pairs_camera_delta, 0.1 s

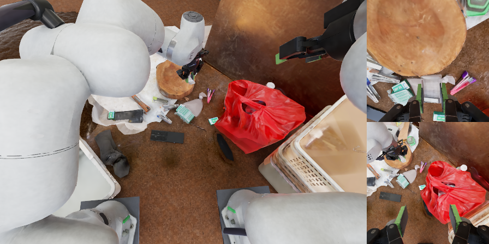R 265 -155 425, -11 -9 99, 99 -7 11, 71. L 31 -224 907, -1 37 93, 87 -46 19, 30. Camera 883, 5 -39 -92

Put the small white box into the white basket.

R: position x=-24 y=-2 z=+67 rotation rx=-3.6 ry=+1.9 rz=+1.6 grip=-33 | L: position x=-63 y=+31 z=-42 rotation rx=-0.1 ry=-0.4 rz=+0.2
